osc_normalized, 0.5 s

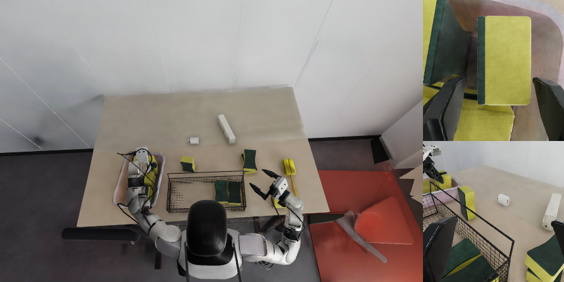R 267 -187 217, 62 78 -8, 78 -62 1, 79. L 365 317 94, 48 5 -87, 11 -99 1, 54. Camera -82 -21 1110, 50 3 -86, 3 -100 -2

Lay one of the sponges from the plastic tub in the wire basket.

[0.000, 0.000, 0.000, 0.000, 0.000, 0.000, -1.00, 0.007, -0.006, -0.023, -0.015, 0.119, 0.000, 0.66]
